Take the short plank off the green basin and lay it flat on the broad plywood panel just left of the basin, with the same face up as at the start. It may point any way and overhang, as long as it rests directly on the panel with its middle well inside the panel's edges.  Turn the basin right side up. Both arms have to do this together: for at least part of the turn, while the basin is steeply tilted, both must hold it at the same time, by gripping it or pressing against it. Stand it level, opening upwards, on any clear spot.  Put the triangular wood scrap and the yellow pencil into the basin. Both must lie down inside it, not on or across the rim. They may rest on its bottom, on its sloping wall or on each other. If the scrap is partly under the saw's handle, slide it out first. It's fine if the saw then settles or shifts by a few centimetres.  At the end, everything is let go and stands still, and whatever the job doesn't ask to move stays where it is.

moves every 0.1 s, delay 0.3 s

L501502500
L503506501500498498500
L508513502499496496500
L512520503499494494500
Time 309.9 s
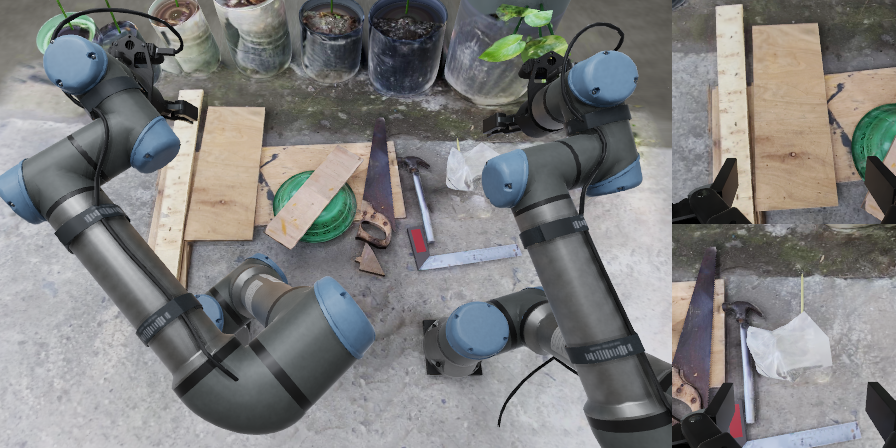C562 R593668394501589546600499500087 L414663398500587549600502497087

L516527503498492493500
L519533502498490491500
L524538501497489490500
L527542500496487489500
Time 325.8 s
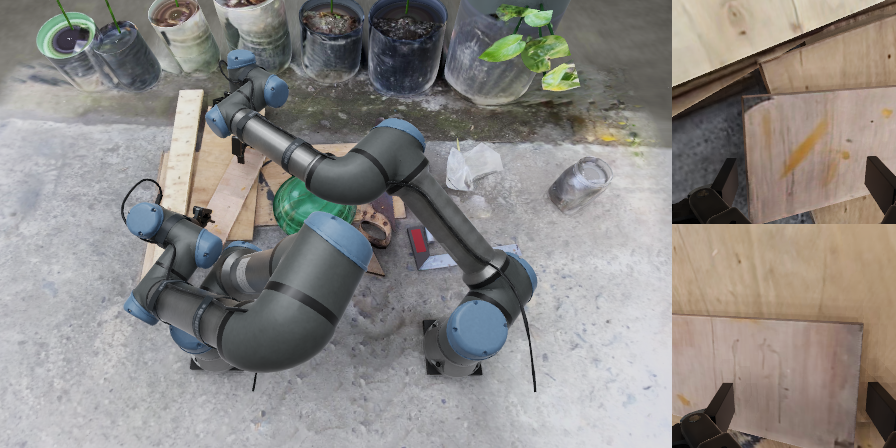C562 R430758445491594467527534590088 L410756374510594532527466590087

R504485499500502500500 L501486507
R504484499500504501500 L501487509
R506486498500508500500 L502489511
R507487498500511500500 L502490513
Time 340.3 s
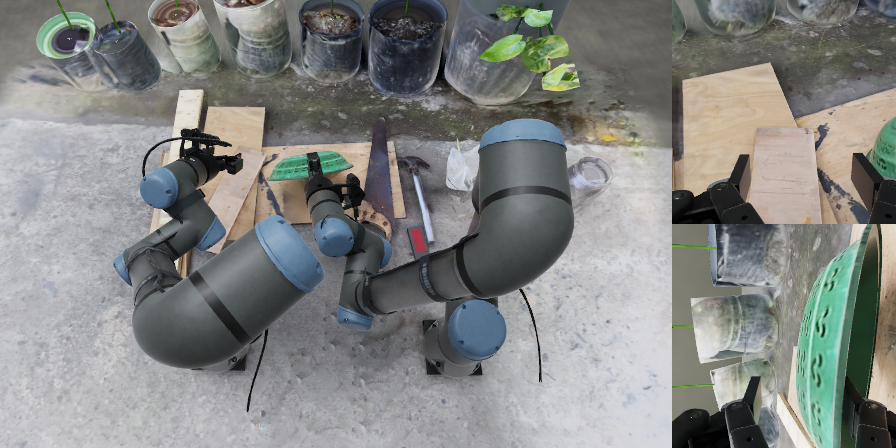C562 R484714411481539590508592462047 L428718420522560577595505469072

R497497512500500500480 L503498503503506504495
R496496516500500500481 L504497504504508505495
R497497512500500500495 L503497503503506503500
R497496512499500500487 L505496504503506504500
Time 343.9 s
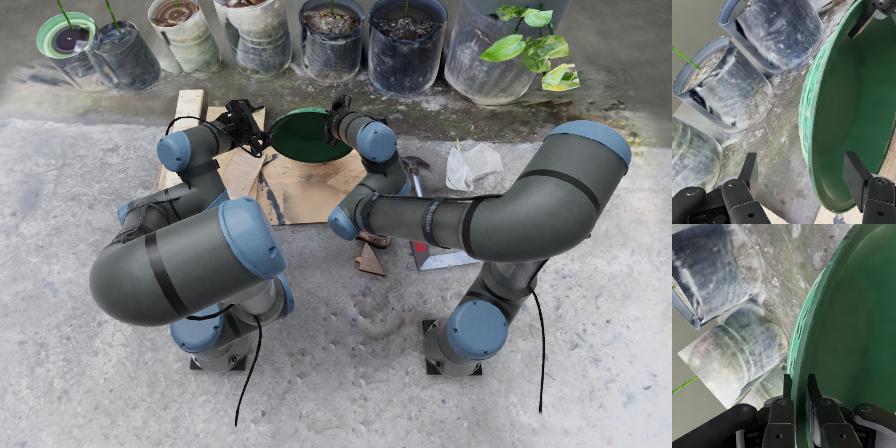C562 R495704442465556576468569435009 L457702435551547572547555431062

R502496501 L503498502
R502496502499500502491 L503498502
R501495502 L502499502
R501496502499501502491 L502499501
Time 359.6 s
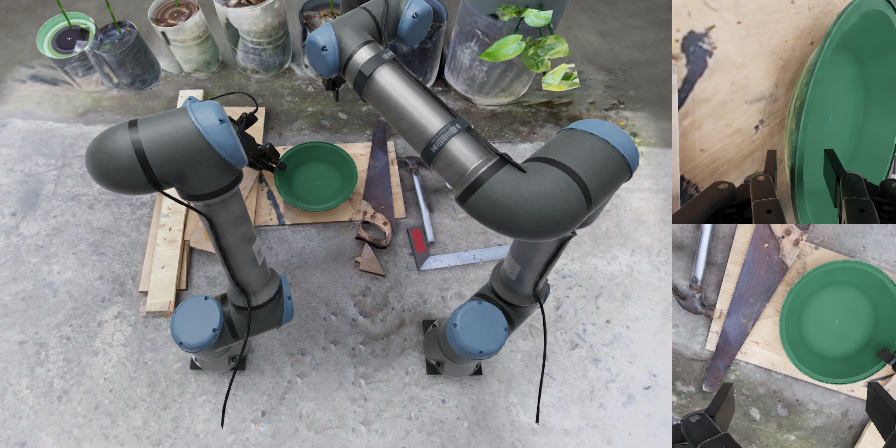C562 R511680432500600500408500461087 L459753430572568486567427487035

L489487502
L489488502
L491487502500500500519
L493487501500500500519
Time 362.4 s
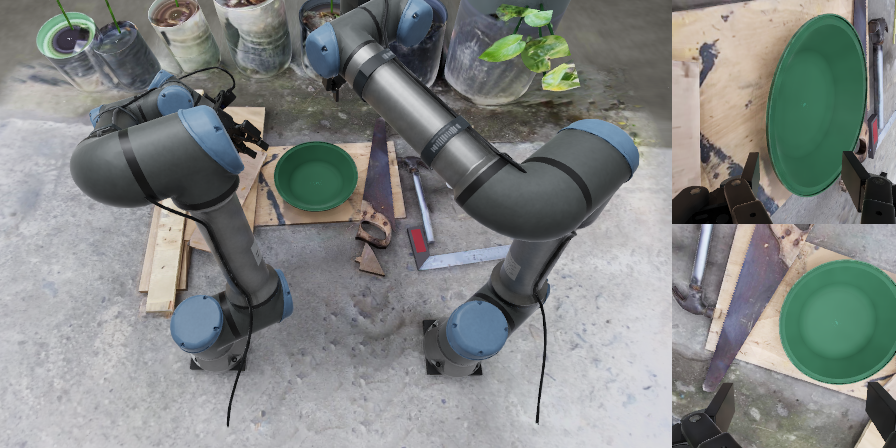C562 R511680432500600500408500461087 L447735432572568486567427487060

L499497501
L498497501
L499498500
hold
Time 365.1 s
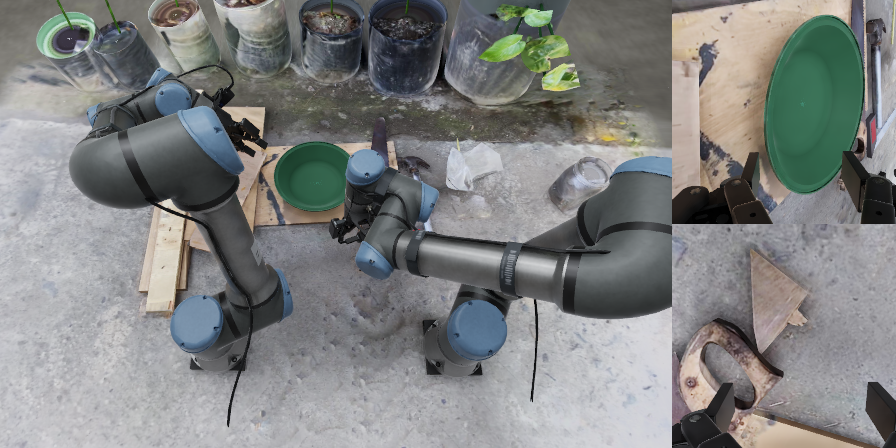C562 R517746365500600500408500461087 L447734432572568486567427487060

R512514488
R505506495
hold
hold
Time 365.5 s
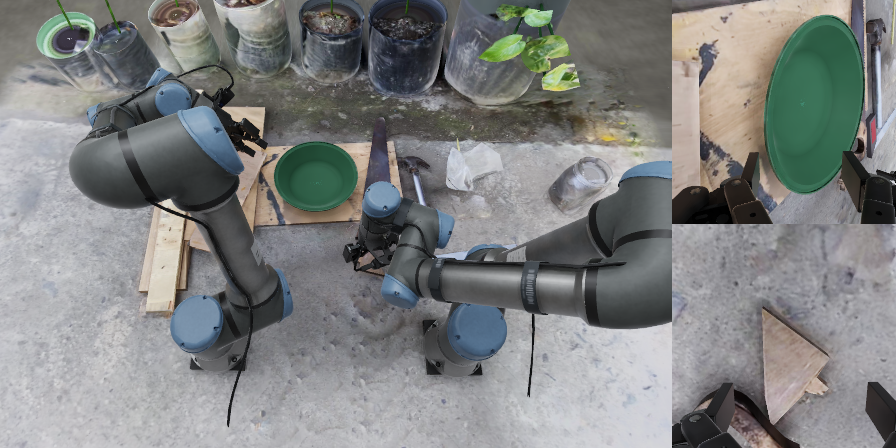C562 R525756357500600500408500461087 L447734432572568486567427487060

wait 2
R500504499
R499509499
R499514499
R499514499
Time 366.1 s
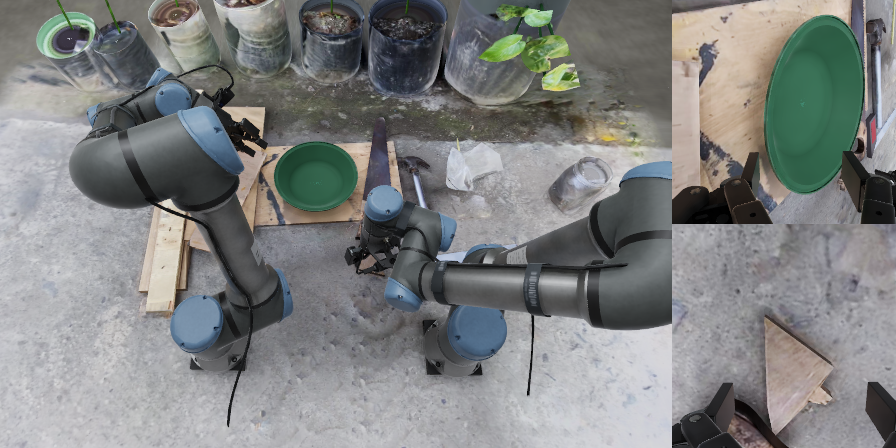C562 R525757357499600500408499461087 L447734432572568486567427487060

R500514499
R500514499
R500513500
R500512500
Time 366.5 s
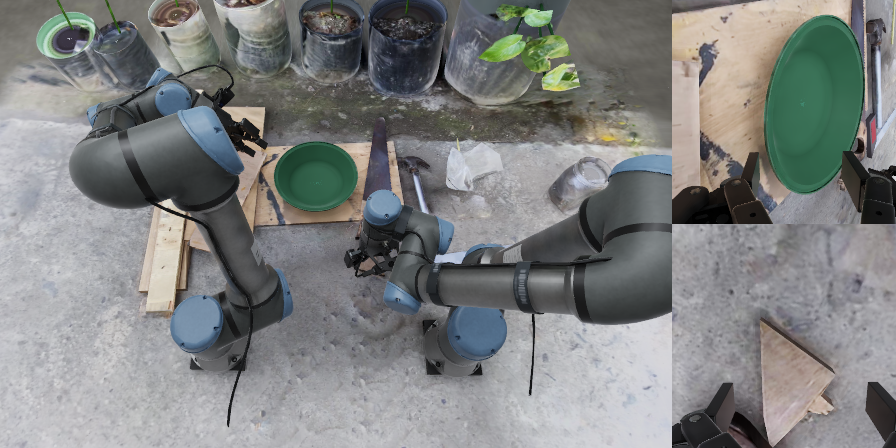C562 R524762356499600500408499461087 L447734432572568486567427487060

R501511500
R501510500
R501509500
R500508500
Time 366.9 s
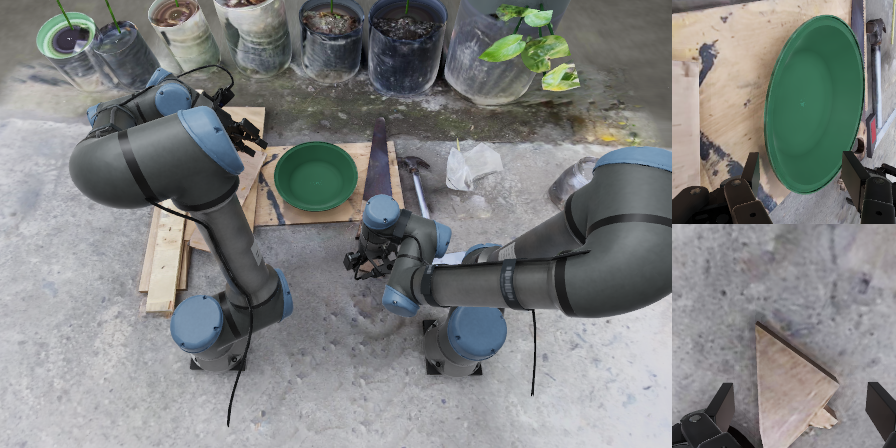C562 R524766356499600500408499461087 L447734432572568486567427487060

R501505500
R500502500
hold
hold
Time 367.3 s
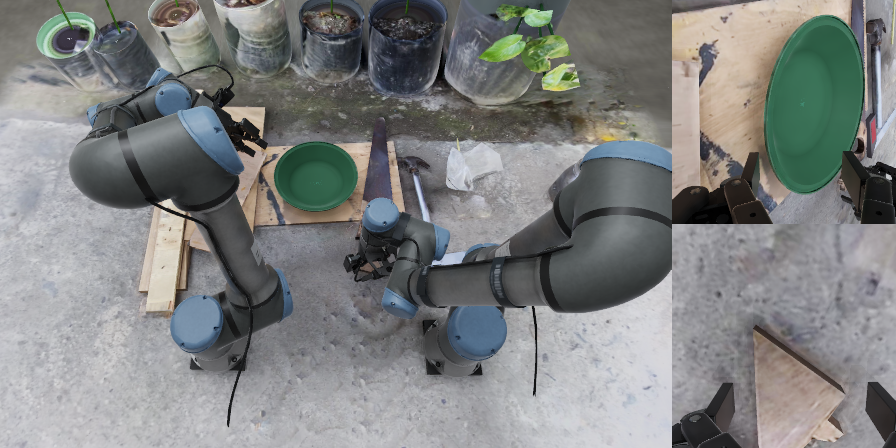C562 R524768356499600500408500461087 L447734432572568486567427487060

R501500500500501499460
R501500500500501499460
R500500500500501499460
R499500500500500500465
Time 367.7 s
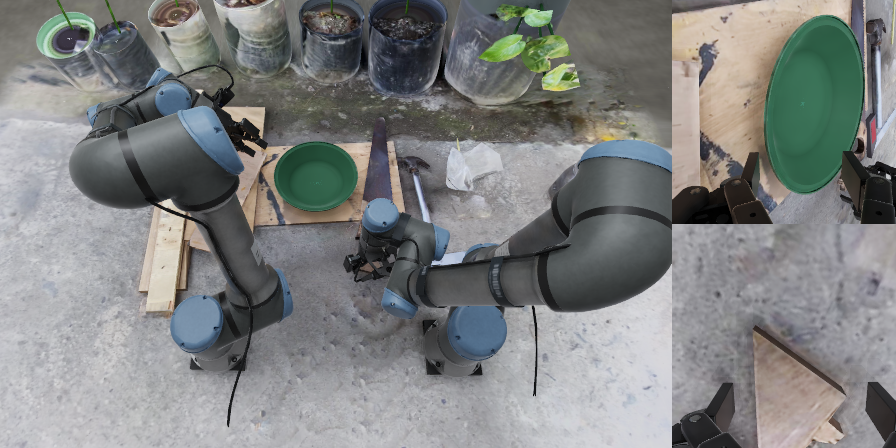C562 R524768356500600500408500461079 L447734432572568486567427487060

R499500500500500500478
R500500500500500500478
R500500500500500500478
hold
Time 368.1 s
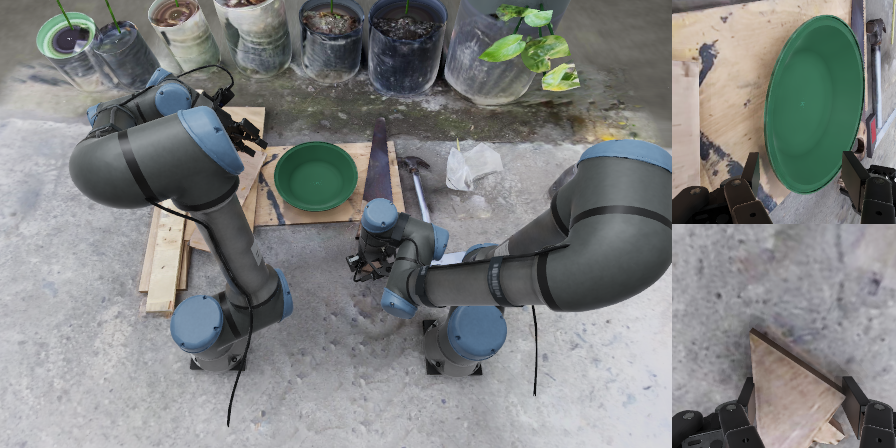C562 R524768356500600500408500462059 L447734432572568486567427487060

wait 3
R501498496
R502496492
R502490493
R501487496
R500484499
R500484499
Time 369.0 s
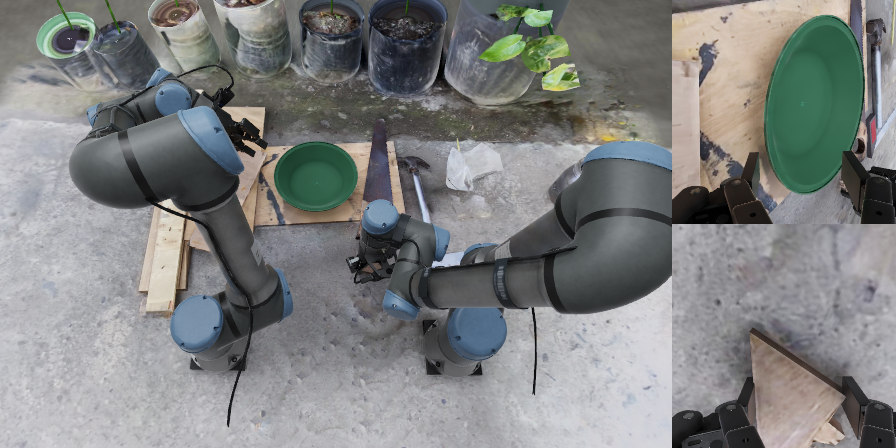C562 R525767354500600500408500461059 L447734432572568486567427487060

R500483500
R499483500
R499484500
R500484499
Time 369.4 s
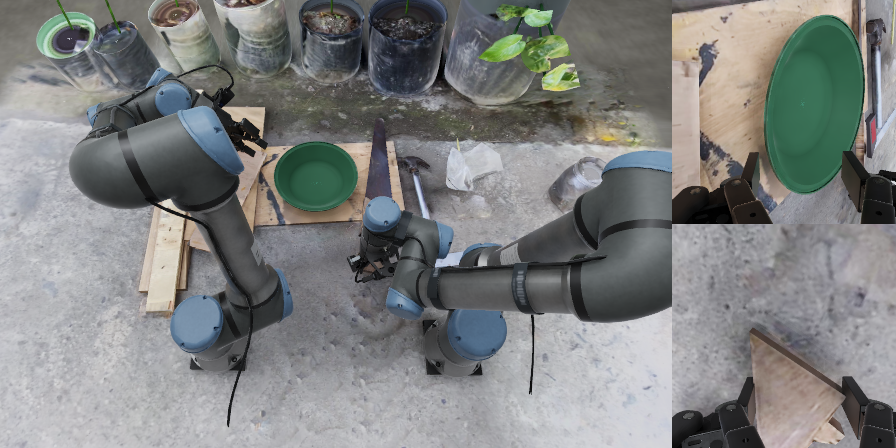C562 R525761354501600500408501461059 L447734432572568486567427487060

R500484499
R500483499
R500484500
R500484500
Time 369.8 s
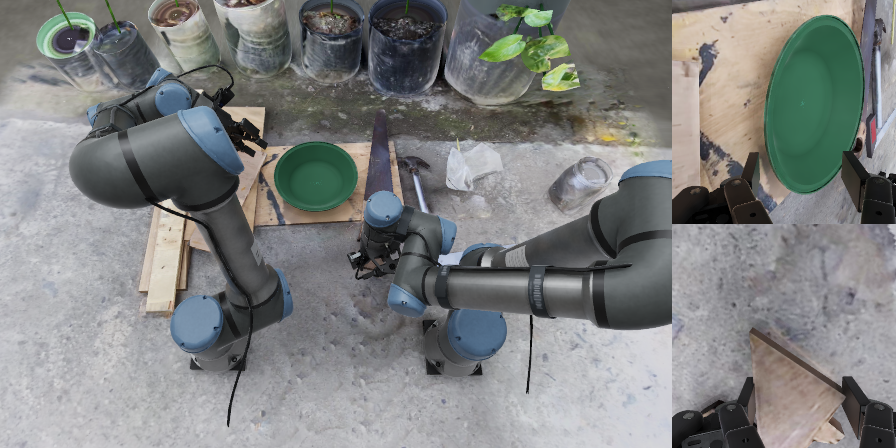C562 R525755354500600500408500461059 L447734432572568486567427487060

R499484500
R500484499
R500490499
R500495500
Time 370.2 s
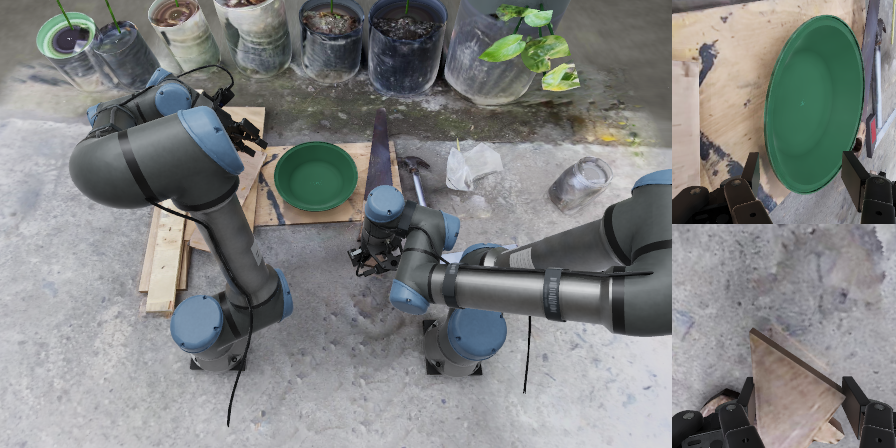C562 R525749354500600500408500461059 L447734432572568486567427487060

hold
hold
hold
hold
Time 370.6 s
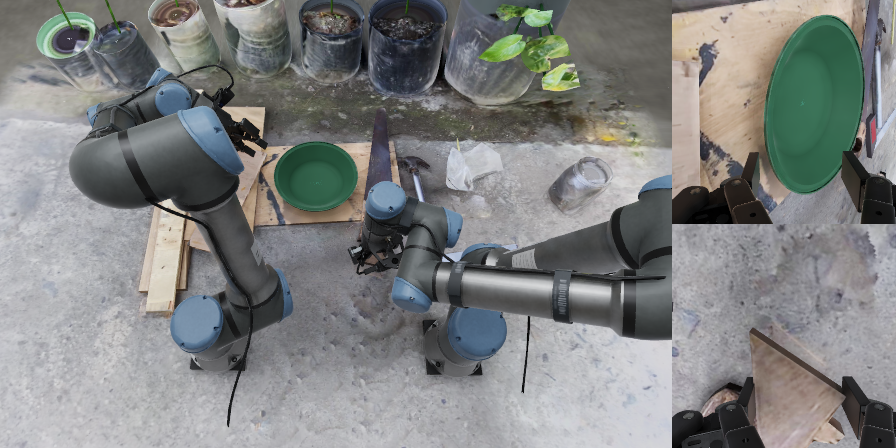C562 R525747354500600500408500462059 L447734432572568486567427487060

R496498503
R486492512500503500490
R471485525500506500490
R457480541500510500490
R447480555500512500490
R442484569500514500490
R441492580500514500490
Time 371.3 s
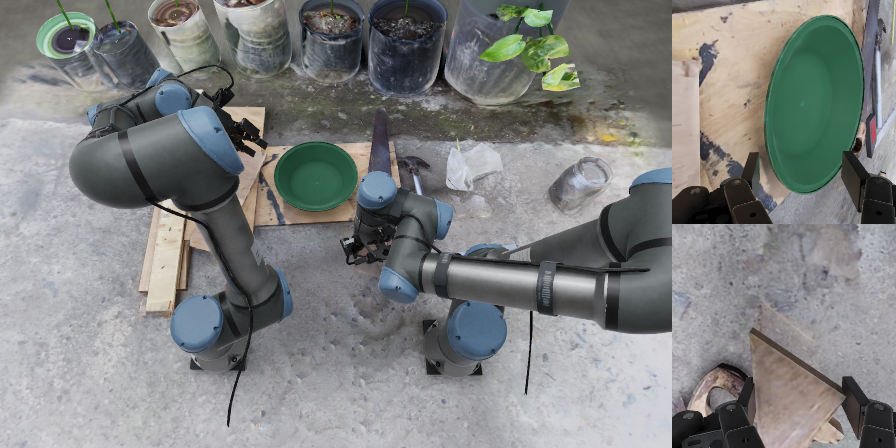C562 R514741364500600500405500469059 L447734432572568486567427487060

R445502588500514500490
R453511591500514500490
R463518587500513500490
R474522578500512500490
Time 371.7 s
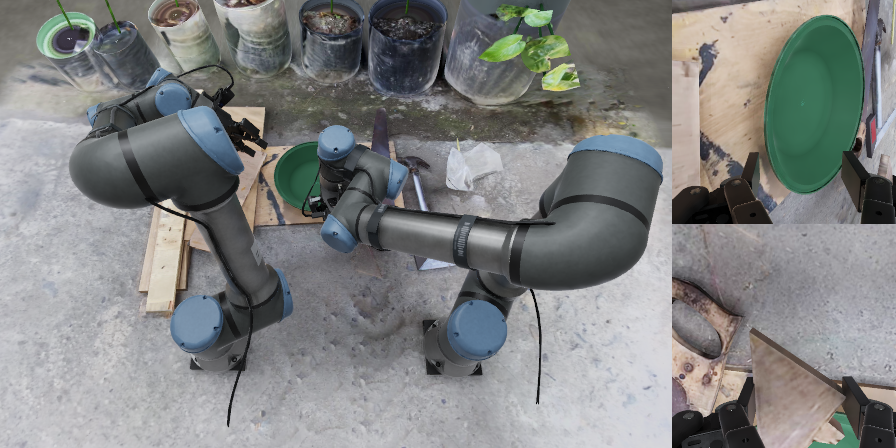C562 R495739390500600500401500484059 L447734432572568486567427487060

R483521561500509500490
R491515539500506500490
R496507517
R499502504
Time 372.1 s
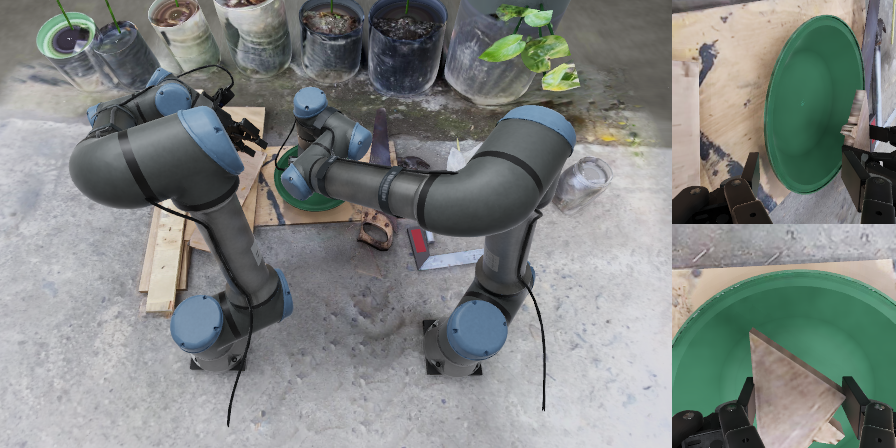C562 R485745419500600500400500500059 L447734432572568486567427487060

hold
hold
hold
R500506499
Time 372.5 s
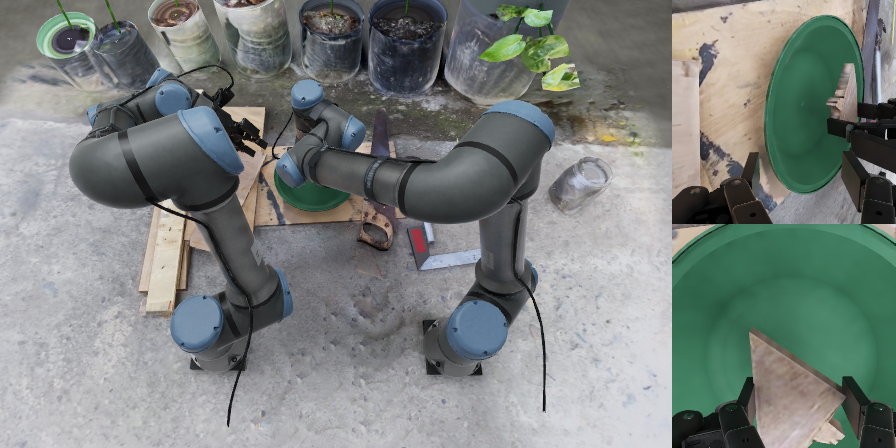C562 R484747423500600500400500502059 L447734432572568486567427487060

R500511499
R500516498
R500516498
R500517498
R500517499
R500517500
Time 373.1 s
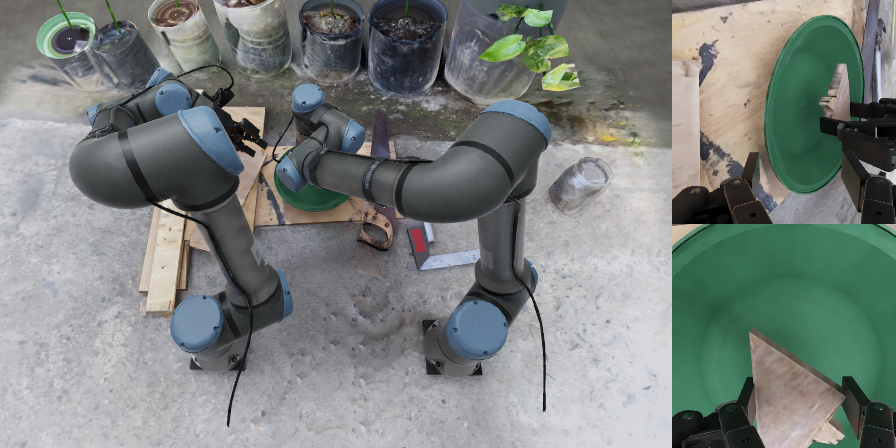C562 R484751423500600500400500502059 L447734432572568486567427487060

R501517500
R501516499
R501516499
R501514500
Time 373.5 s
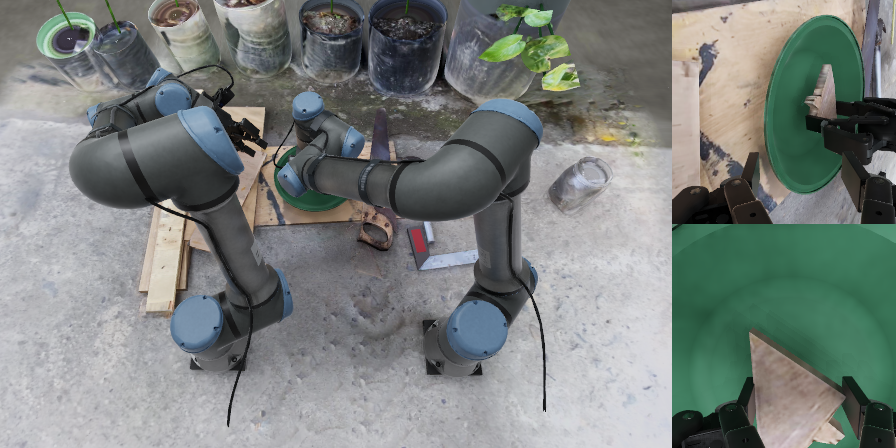C562 R484757423500600500400500502059 L447734432572568486567427487060

R500513500
R501508500
R501504499
hold
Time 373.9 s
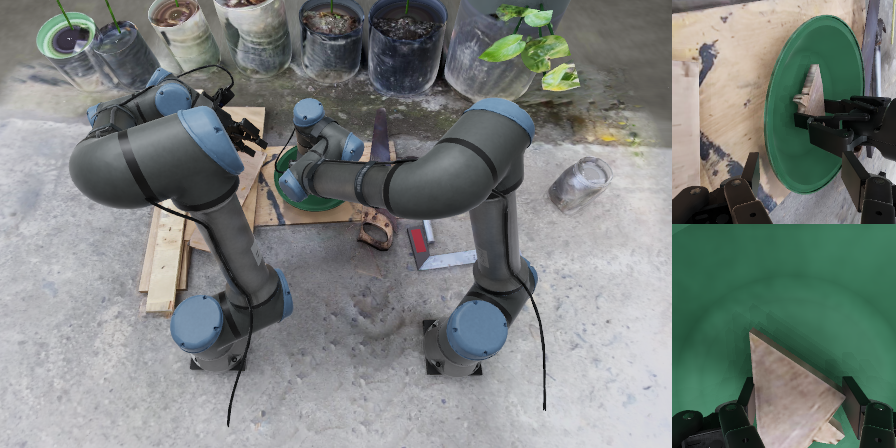C562 R484762423500600500400500502059 L447734432572568486567427487060

hold
R500500500500500500516
R500500500500500500516
R500499500500500500516
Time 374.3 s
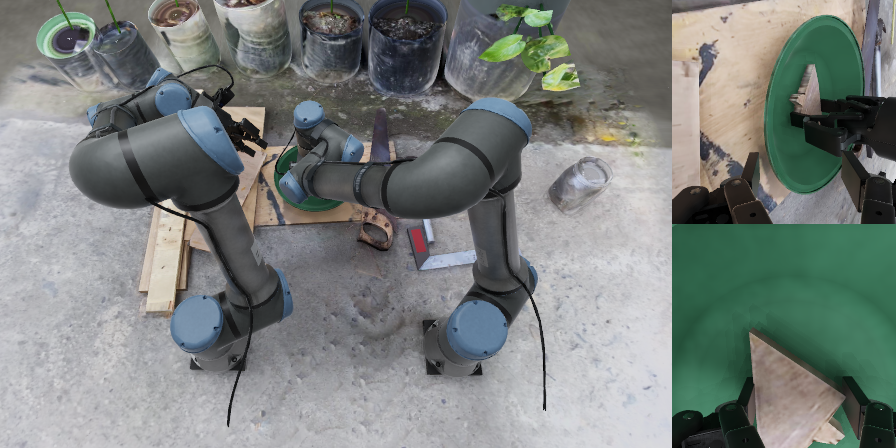C562 R484763423500600500400500502059 L447734432572568486567427487060

R500499500500500500510
R500494500
R500489500
R500485500
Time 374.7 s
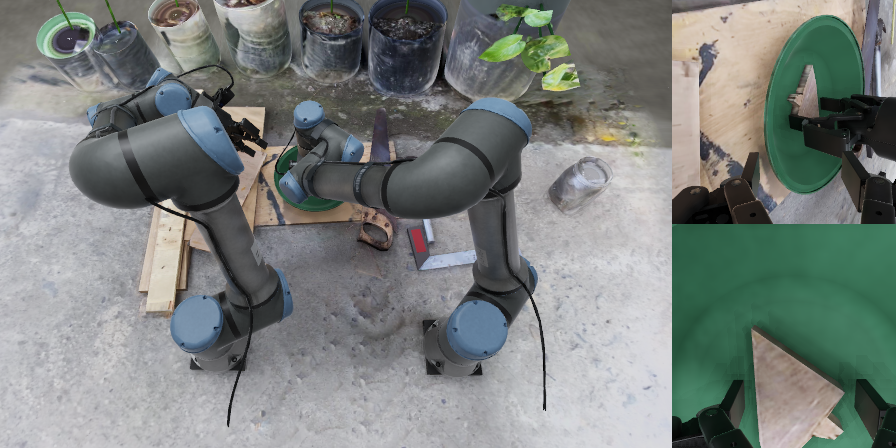C562 R484763423500600500400500502075 L447734432572568486567427487060

R499484501
R499484501
R499484501
R500484500
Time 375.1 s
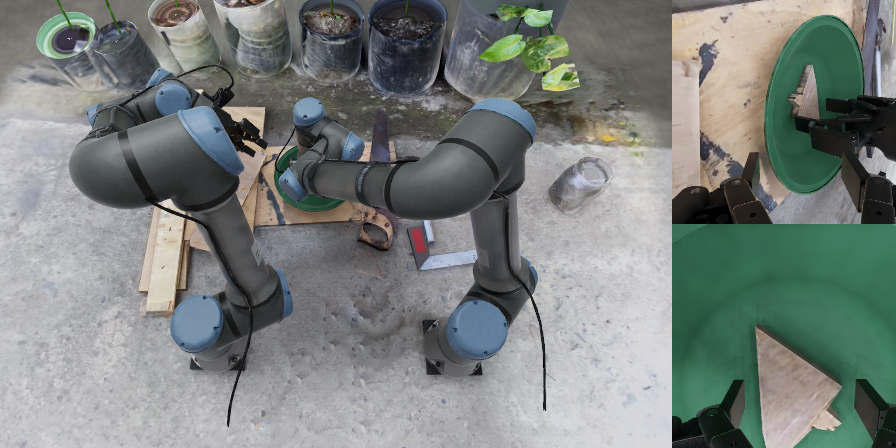C562 R484759423501600500400501502075 L447734432572568486567427487060

R500484500
R499483501500500501507
R499484501500500501507
R499483501500500500509
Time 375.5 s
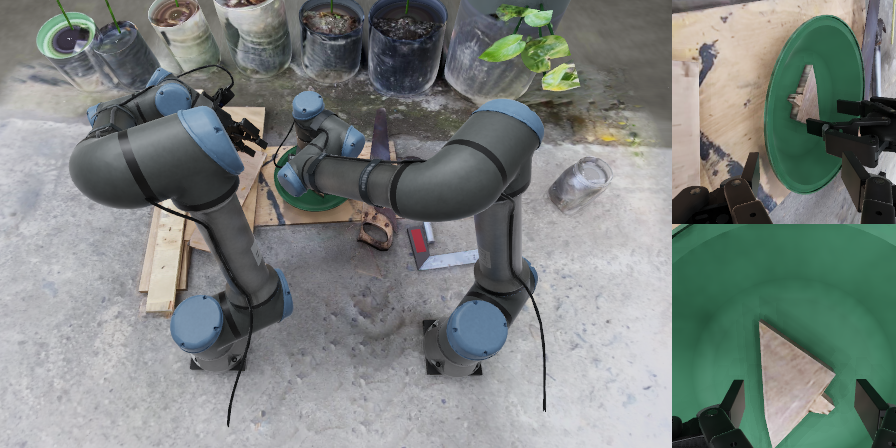C562 R484754423501600500400501502075 L447734432572568486567427487060

R500484500
R500483501500500500505
R500484500
R499489500
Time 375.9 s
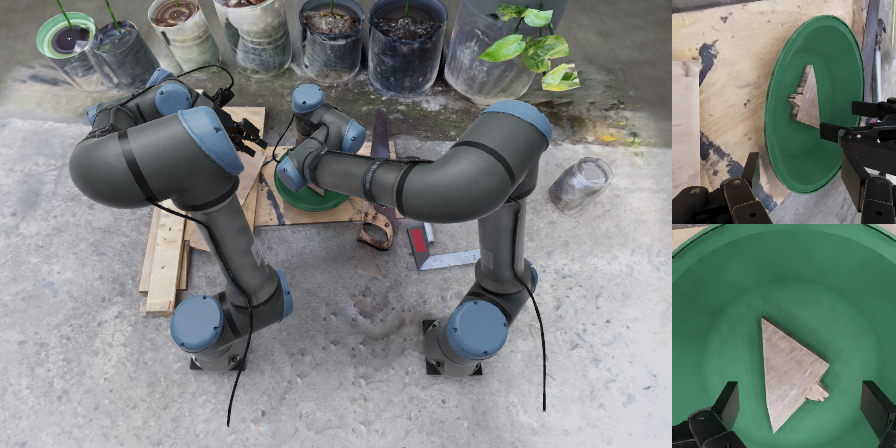C562 R484748423501600500400501502084 L447734432572568486567427487060

R500495500
hold
hold
hold
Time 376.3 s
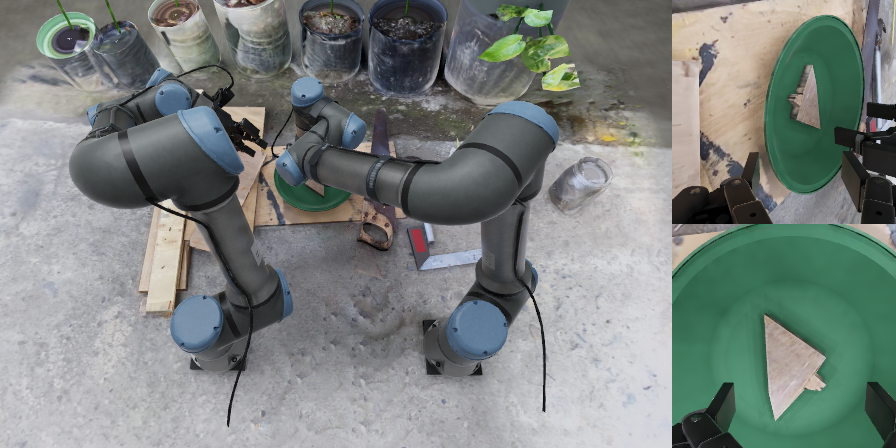C562 R484745423500600499400500502087 L447734432572568486567427487060

hold
R506499506
R524502521500500499500
R552505542498500498500
R582509558497500497500
R608511566495500498500
R629513565494500498500
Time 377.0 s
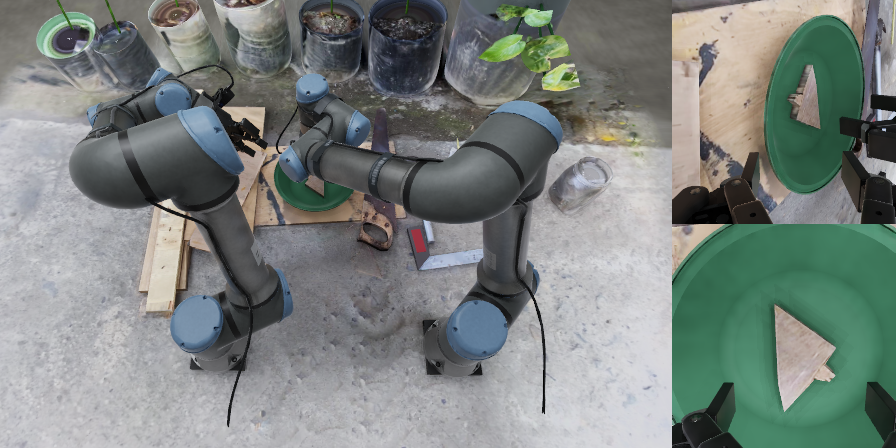C562 R492745429501600499400501502087 L447734432572568486567427487060

R645515558493500499500
R595511533496500499500
R599510524496500500500
R610511517495500501500
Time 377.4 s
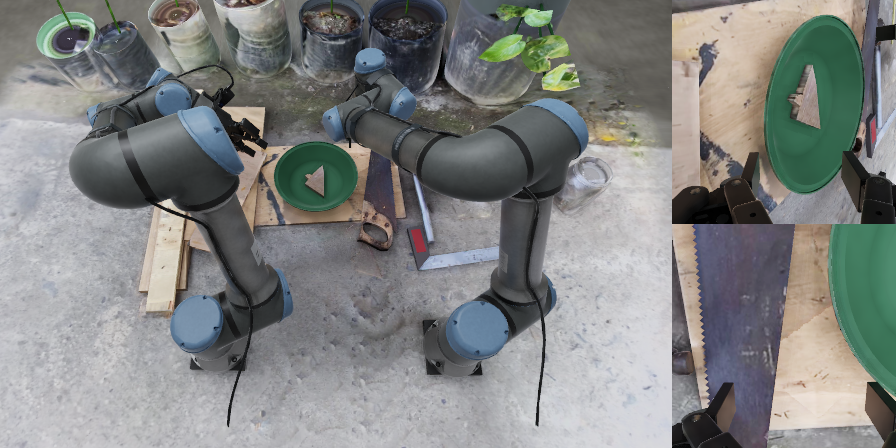C562 R537749452503600492400503502087 L447734432572568486567427487060

R646514516493500502500
R623513503494500502500
R595510497496500502500
R560507495
